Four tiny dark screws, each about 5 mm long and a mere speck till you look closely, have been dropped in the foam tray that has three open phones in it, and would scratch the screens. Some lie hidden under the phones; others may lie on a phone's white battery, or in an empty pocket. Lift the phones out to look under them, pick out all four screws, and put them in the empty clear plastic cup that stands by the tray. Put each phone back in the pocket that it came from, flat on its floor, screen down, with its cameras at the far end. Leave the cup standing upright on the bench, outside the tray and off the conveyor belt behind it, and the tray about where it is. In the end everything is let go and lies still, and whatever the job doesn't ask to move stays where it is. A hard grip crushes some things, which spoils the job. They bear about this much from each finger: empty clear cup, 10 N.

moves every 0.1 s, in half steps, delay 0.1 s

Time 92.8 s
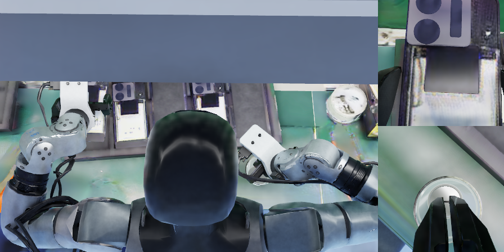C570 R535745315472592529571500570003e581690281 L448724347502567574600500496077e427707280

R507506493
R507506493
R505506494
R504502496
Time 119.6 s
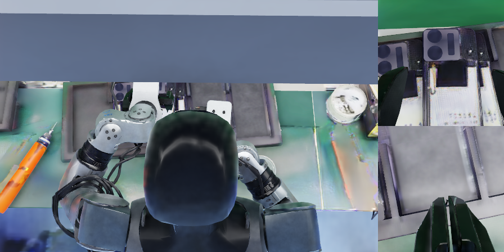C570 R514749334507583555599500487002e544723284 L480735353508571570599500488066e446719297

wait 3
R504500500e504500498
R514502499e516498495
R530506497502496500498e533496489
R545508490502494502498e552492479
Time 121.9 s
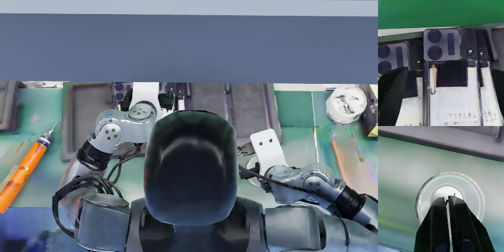C570 R536746315486587547596501527002e578701270 L480735353508571570599500488066e446719297

R508502501
R508500501
R506500501
hold
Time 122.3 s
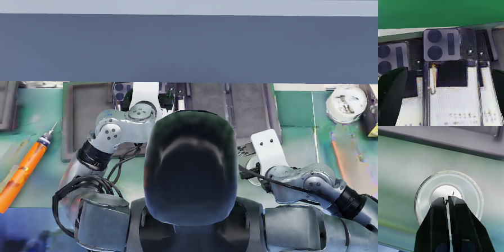C570 R537746314487588547596500527002e578701270 L480735353508571570599500488066e446719297

hold
hold
R508510497
R517516494
R516514497
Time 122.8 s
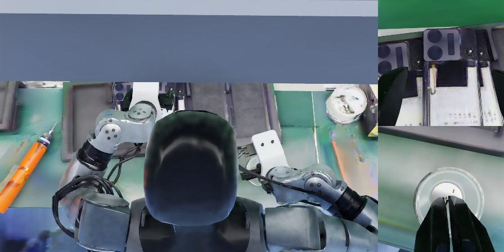C570 R537747313487588545597501526002e578701269 L480735353508571570599500488066e446719297

R510516505
R501522508
R500532504
R498536500
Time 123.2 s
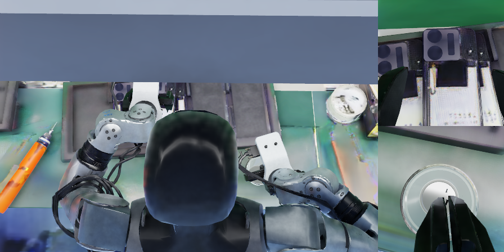C570 R539750314487588547597500525002e578701266 L480735353508571570599500488066e446719297

R498538500
R498528500
R498516500500498500514
R498506498498498500508
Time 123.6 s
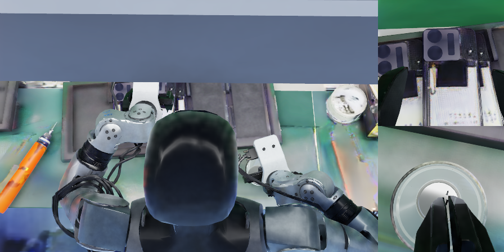C570 R539755315488588546597500526003e576704266 L480735353508571570599500488066e446719297

R496502498
R494502497
R494502495
R496500498
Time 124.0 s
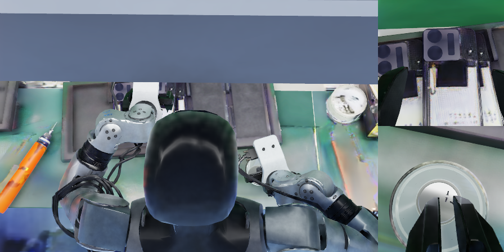C570 R539756314487588546597500526009e576704266 L480735353508571570599500488066e446719297

hold
R501466494
R501432488
R504424480502500500505
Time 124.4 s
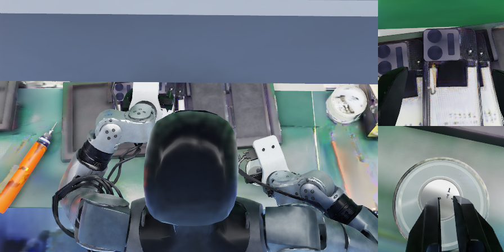C570 R539753314487588545596500526009e577702266 L480735353508571570599500488066e446719297

R503438470502500502505
R503448468
R507448472
R501460488504500502540
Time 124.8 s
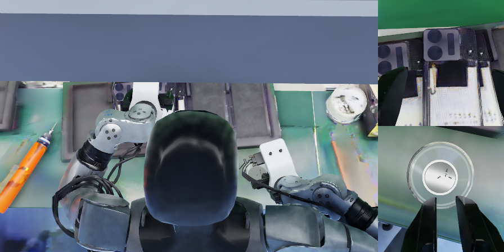C570 R540743307487589544597501526013e580695263 L480735353508571570599500488066e446719297

R502474498504500500540
R504488502502498498540
R502496500502500500535
R502498500500500500522
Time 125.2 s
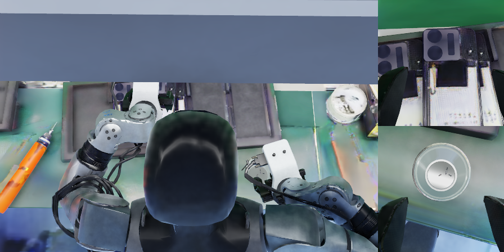C570 R541739307487588546596501526065e580694260 L480735353508571570599500488066e446719297

R500498500500500500509
hold
hold
hold
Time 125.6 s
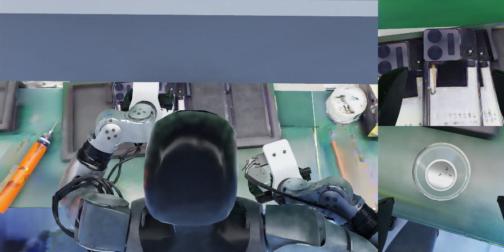C570 R540739307486588546596501526081e580695260 L480735353508571570599500488066e446719297

L502512502496498502516
L504524502492496501516
L506534505490494501509
L504534504490494503500
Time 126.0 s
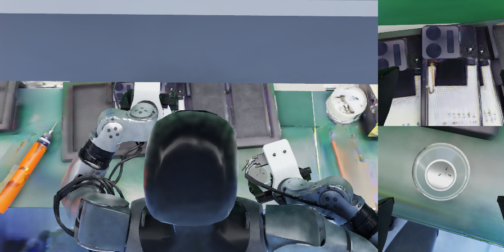C570 R541739307487588546596501526081e580695260 L481738353507573568599500490080e447719297

L506526505494496503500
L506524505494496503500
L506524505494496501500
L504524504494496501500
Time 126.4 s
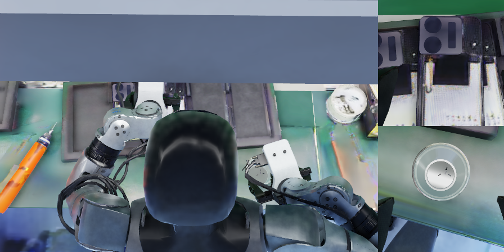C570 R541739307487588546596501526081e580695260 L481742354504576565600501493081e449720298

L504522504494496501500
L504520502494498501500
L504518502
L504516502496498502500
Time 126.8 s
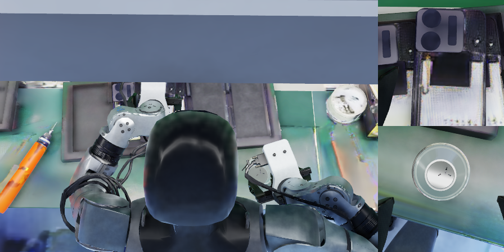C570 R541739307487588546596501526081e580695260 L482746355503579562600501495081e451720298

L506514503
L504510502
L502508502
L502508500
